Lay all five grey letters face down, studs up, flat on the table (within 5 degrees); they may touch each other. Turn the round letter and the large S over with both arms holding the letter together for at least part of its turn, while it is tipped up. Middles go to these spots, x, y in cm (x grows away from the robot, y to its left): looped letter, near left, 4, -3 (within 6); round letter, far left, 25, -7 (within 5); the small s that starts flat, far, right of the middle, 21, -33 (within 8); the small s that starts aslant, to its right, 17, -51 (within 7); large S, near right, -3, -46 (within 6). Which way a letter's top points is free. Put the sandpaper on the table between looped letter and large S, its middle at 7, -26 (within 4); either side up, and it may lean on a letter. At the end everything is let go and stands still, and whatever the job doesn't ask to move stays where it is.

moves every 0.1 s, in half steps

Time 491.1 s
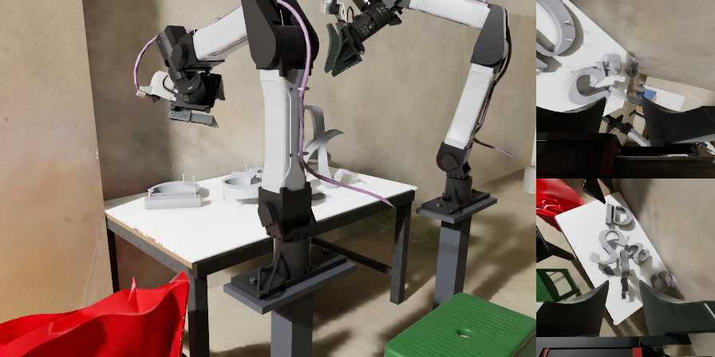C515 R537513569417555492483489598059 L467536543511553584514416552070

R504556491514488509500 L534524531488512468500
R493568487509488504500 L534520531491510469500
R499552488506492501500 L530512524494510477500
R495540489503494497500 L527508520495508481500
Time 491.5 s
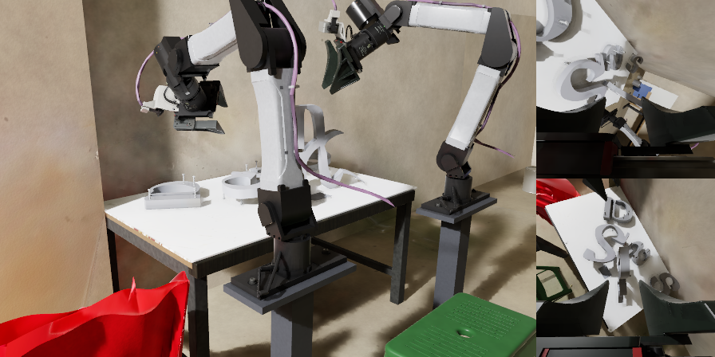C515 R536524569417555491480486597059 L469540547521557580504418557070

R492528492504496499500 L527508518496508482500
R490530494501496498500 L527508518496510482500
R493534496 L526510516496510482500
R493534496499496494500 L524508515497508486500
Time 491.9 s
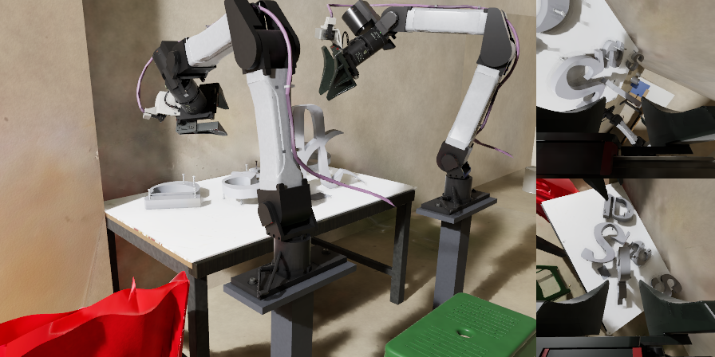C515 R534528569418556490479486597059 L470542549526558578499420560070

R494528493 L524506513499508488500
R494524493 L524502513499508488500
R494522493500498498500 L521504511499508488500
R495522495 L523506511497508488500
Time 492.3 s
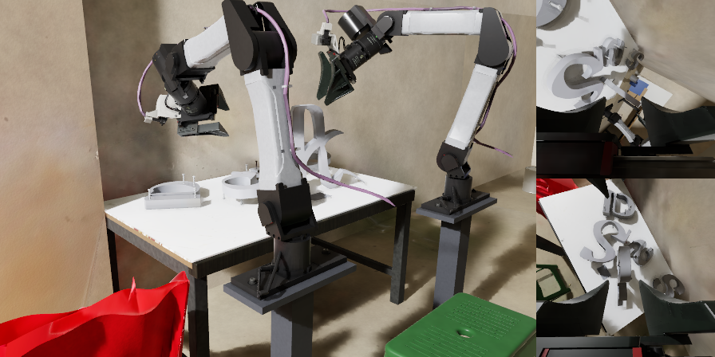C515 R533531570419558490478486597059 L471543550528558577496421561070

R495524495499498496500 L523506511498508490500
R498518492 L521504509500508492500
R500514492 L520502508501506494500
R502508491 L520500506501506494500
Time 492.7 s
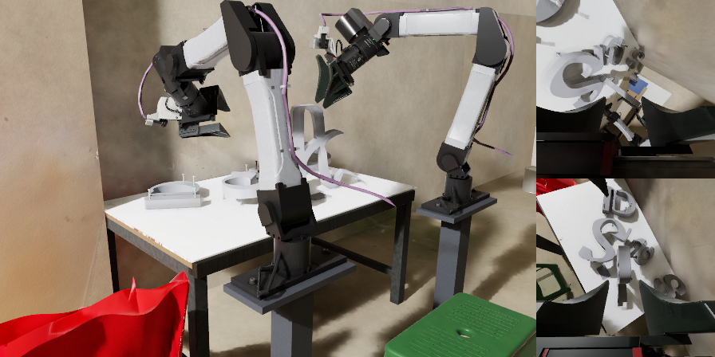C515 R532533570420559490478487597059 L471544550530558576495422562070

R502508491 L518500506501506496500
R502506491 L518500506501506496500
R502506491 L515500505501506496500
R503504493 L509500504
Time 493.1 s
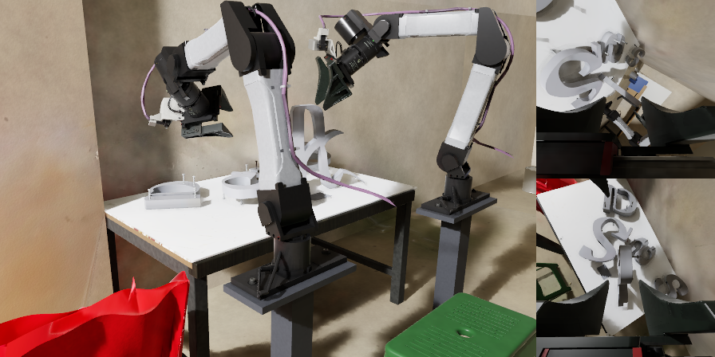C515 R532534569420560489477488597059 L473544551533557575495422562070

R503498495 L504500501
R503496495
R501492498
R501492498
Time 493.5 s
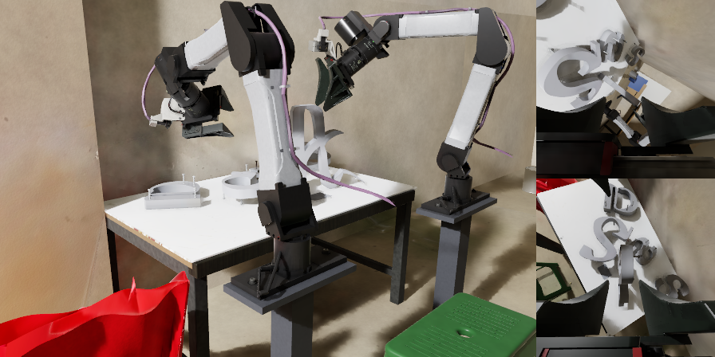C515 R532534569420560489477488597059 L473544551533557575495421562070

R502494500
R501496498
R500498500
hold
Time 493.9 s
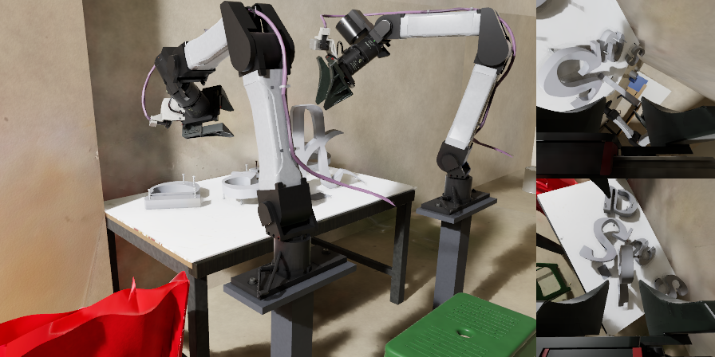C515 R532533569420559489477487597059 L473544551534557575495421562070

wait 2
R492524500494498493500 L505504503
R484546502490496486500 L510506506497502497500
R479564505487496480500 L512508507497502495500
R479568505487498480500 L511510510497502495500
R484554504488498484500 L511508510497504495500
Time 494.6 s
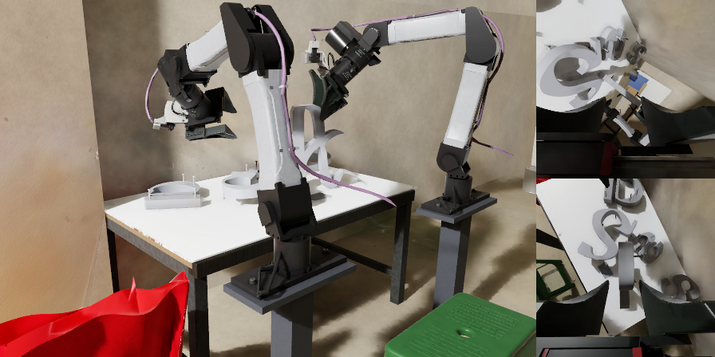C515 R530542570426565485476494597059 L475545552536558574494423563070

R488544503491498488500 L511504510497504495500
R490536502491498490500 L511504510497504495500
R492530502494498491500 L511504510499504494500
R494520499494498493500 L512506509499504494500
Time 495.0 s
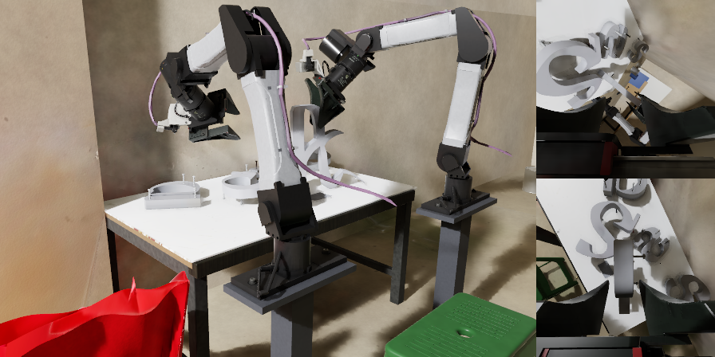C515 R529547570429568483476498597059 L477546554539558571493424565070

R496514499 L512506509496504493500
R496508499 L513504511496504493500
R496506499 L513504511498504492500
R496506499498498499460 L512504509499504494500
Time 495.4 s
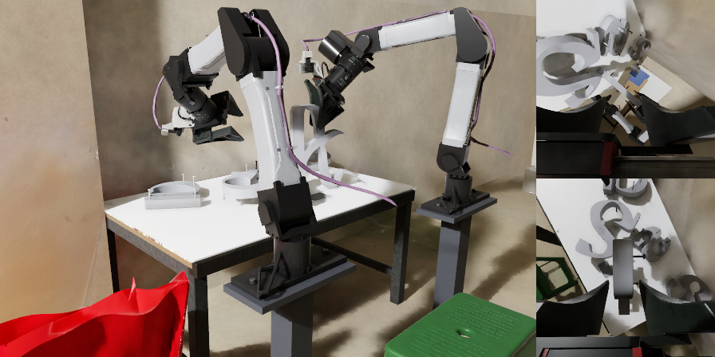C515 R529548570429569483476499597050 L480548555543558569492426567070

R496506499498498499460 L512504509496502493500
R498504499498498499467 L512504509496502493500
R498502499498500499484 L512504509496504493500
R498502500498500499485 L512506509496504493500
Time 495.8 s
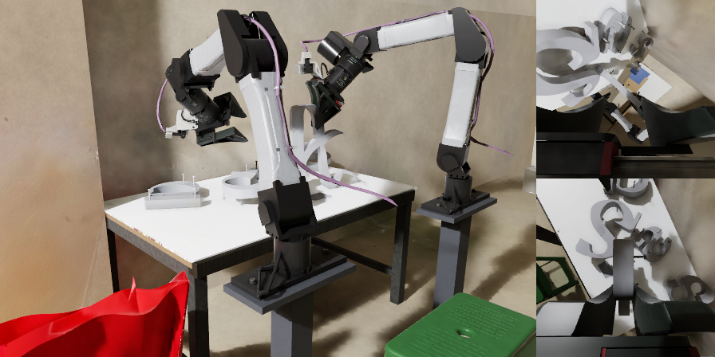C515 R528548570429569482475500597024 L482549557546558567491428569070

R500502500500500498485 L512506509499504494500
L514506509499504494500
L514504509498504492500
R507474496504500507490 L512504509496504493500
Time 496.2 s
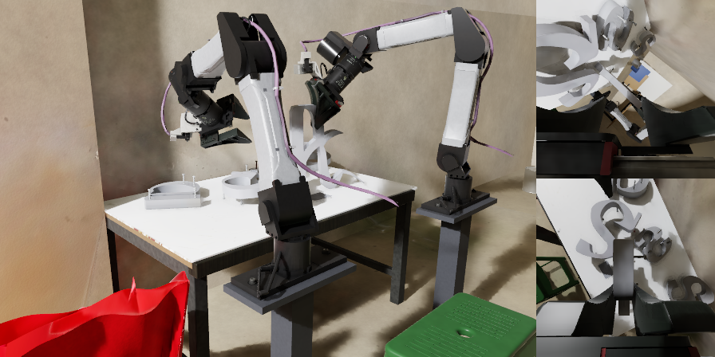C515 R528548570430569482475500597024 L484550558549558565491429570070

R513444493510500516490 L512506509496504493500
R516432490520490514490 L512504509499504494500
R514424489529480512490 L514504507499502494500
R504428493539470507490 L516502507499502494500
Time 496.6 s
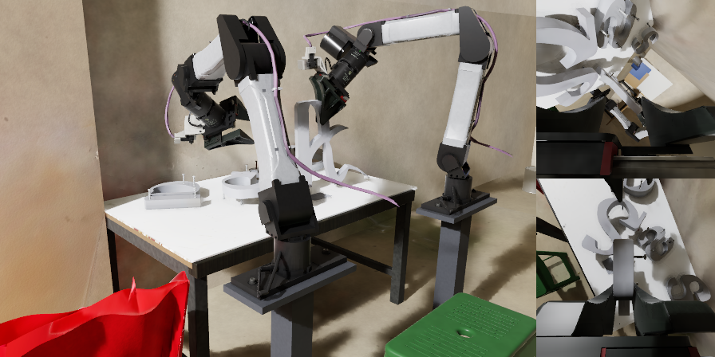C515 R531544567432571480469497595024 L486551559552557563490431571070

R496434499545466508490 L514502505497502495500
R492444502547464505490 L514502505497504495500
R492458502548464501490 L514502505497504495500
R490466502547464497490 L514502505499504494500
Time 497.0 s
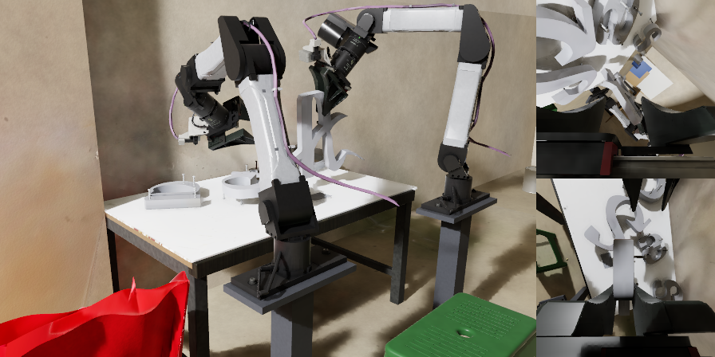C515 R531538563438576480451483585024 L489551560555557561490432573070

R490468500547464497490 L514502505
R486468501547464499490 L515502505499502494500
R485468499547464499490 L515502505497502495500
R487472497547464497490 L515504505497504495500
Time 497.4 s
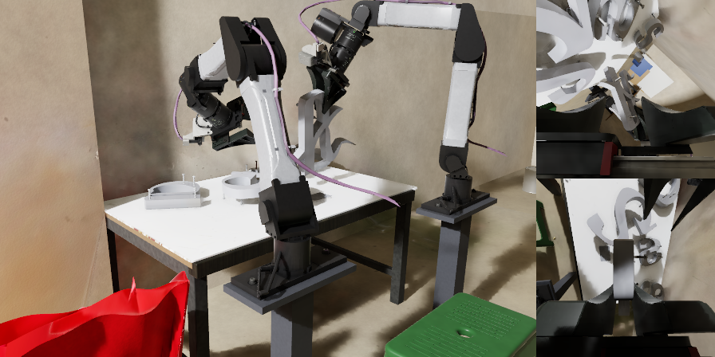C515 R530537559447583482433473569024 L491551560557557559490433574070

R487474497547466497490 L514504505497504495500
R485474497547466497490 L512502505
R485474497547466497490 L511502504
R485474497547466497490 L511500504
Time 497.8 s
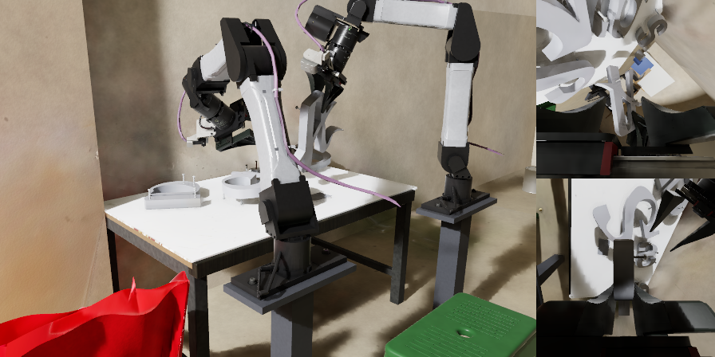C515 R529536554456589487419467548024 L494552561559557558490434575071

R485474497547466497490 L509500504501502498500
R483474498547466497490 L509500502
R483474498547466497490 L509500502502502500500
R483472498547466497490 L509502502
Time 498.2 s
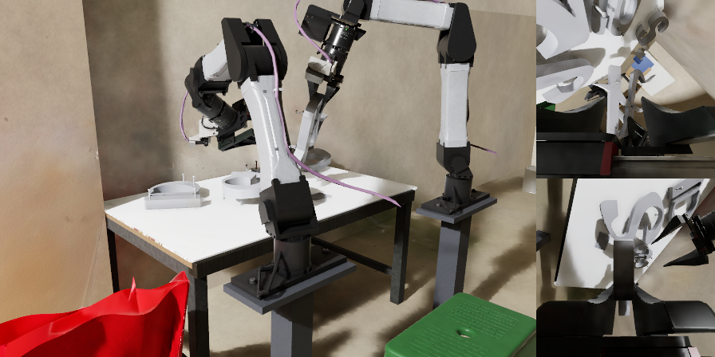C515 R527536549464593495409466525024 L495551561559557557491434575071

R485472499545468498490 L509502502500504500500
R488472509535478502490 L504502501
R488472511533480502490 L504502501
R490470511533480500490 L504502501
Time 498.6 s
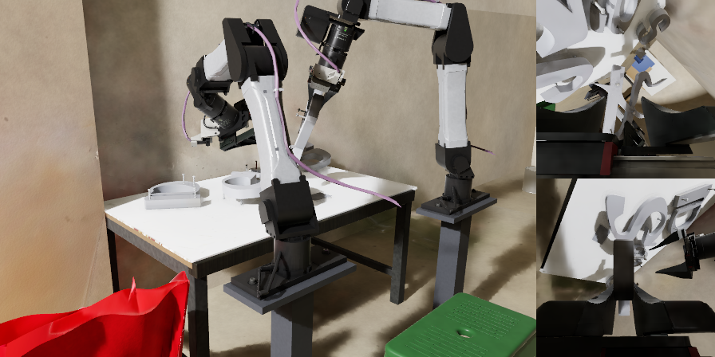C515 R526536546468595503405468507024 L496551562560557556491435575071

R489472505533478500490 L506502501
R487472505533478500490 L506502501
R487470507533478500490 L506502501
R487468507533478500490 L506502501502502500500
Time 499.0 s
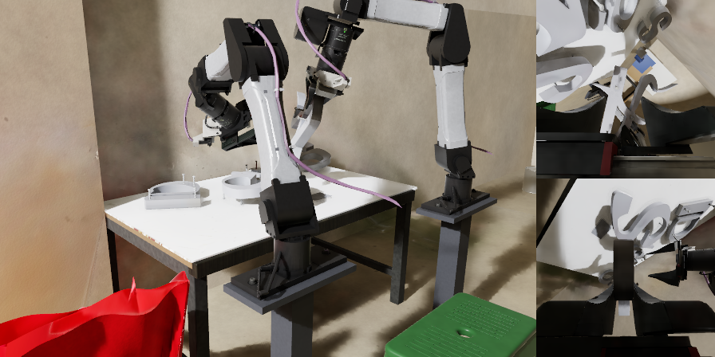C515 R525536543472596510404473491024 L497551562561557556492435575071

R490470511528484504490 L502502501
R492472516520492508490
R494474520516498508490
R494474520512500509490
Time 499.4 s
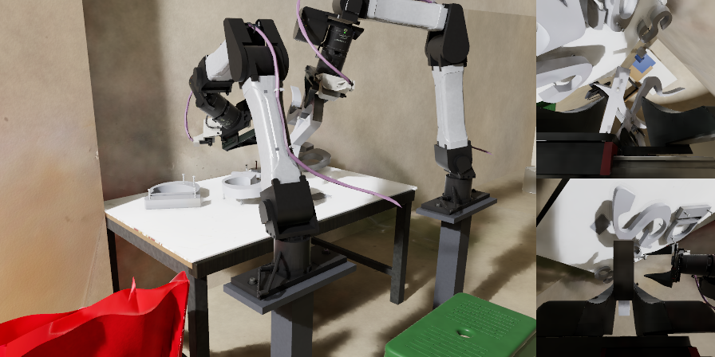C515 R525535543473595514405475484024 L497551562561557556492435575071

R496476517512500507490
R495476515510500508490
R495478514508500508490 L500504500
R498482509506500507490 L500504498
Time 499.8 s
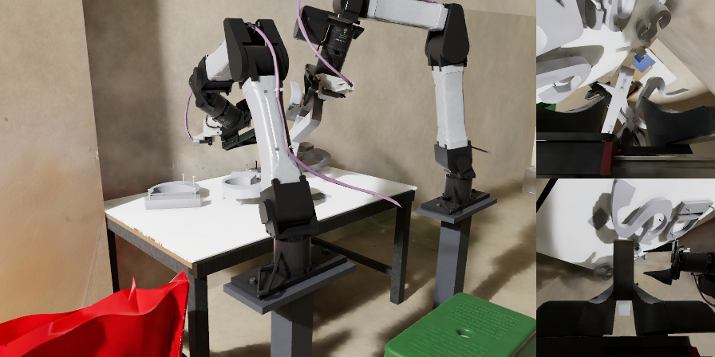C515 R524534545472594517405474483024 L497551562561556556492434574071

R499486504503500505490 L500506498
R500488502 L500506498
R500488500 L500506498
R502490500 L501506498
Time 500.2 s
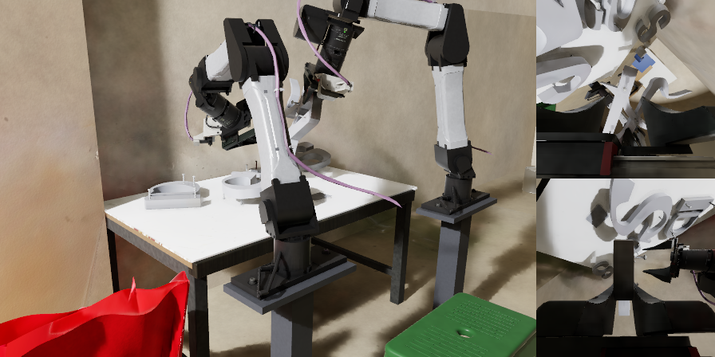C515 R524533545471594519405474483024 L497551562561556556492434574071

R502492500 L501506498
R501494498 L501506498
L501504498
hold
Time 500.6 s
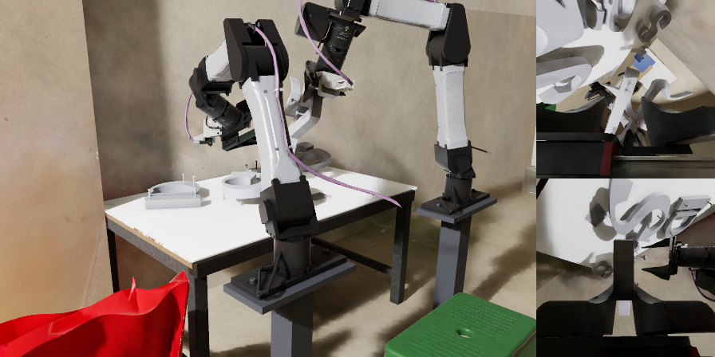C515 R524532545470593518405473483024 L497551562561556556492434575071

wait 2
L527502500498506500500
L548502501500512500500
L548500503500512500500
L546500502500510500500
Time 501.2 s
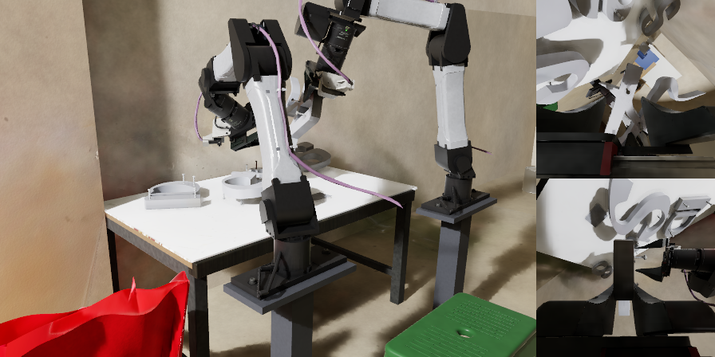C515 R524532545469593518405473483024 L504552562564556553496434575071

L537500499500508500500
L535500500500508500500
L525498500
L519496502500504500500
